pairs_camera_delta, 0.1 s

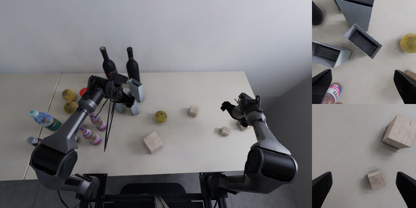R 419 64 799, 20 27 94, 70 64 -33, 99. L -166 -22 728, 11 19 97, 92 35 -18, 99. Camera 861, 2 -48 -88

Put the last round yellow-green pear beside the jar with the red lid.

R: position x=+76 y=+8 z=-2 rotation rx=+0.0 ry=+8.6 rz=+13.7 grip=+1 | L: position x=+77 y=+24 z=-5 rotation rx=-0.2 ry=+2.7 rz=+5.4 grip=+1
